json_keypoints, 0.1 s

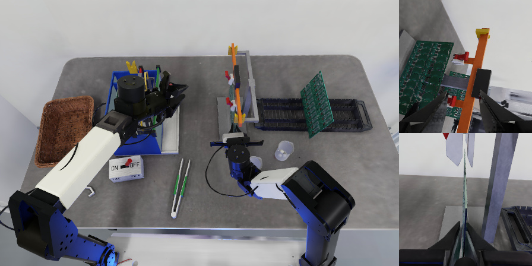R 430 -82 117, 99 4 -17, 4 -100 0, 2. L 443 81 286, 66 -65 -37, 27 -26 93, 31. Camera -7 5 870, 47 4 -88, 4 -100 -2
{"right": {"points": [311.3, -87.1, 137.1, 429.1, -71.0, 117.3, 430.0, -92.8, 117.3]}, "left": {"points": [363.3, 158.6, 330.5, 449.8, 74.2, 309.9, 436.2, 87.3, 262.4]}}

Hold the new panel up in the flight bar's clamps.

{"right": {"points": [313.1, -86.2, 145.4, 431.0, -70.9, 126.2, 431.9, -90.8, 126.2]}, "left": {"points": [383.4, 141.1, 319.3, 469.7, 56.3, 298.6, 455.9, 69.7, 250.7]}}
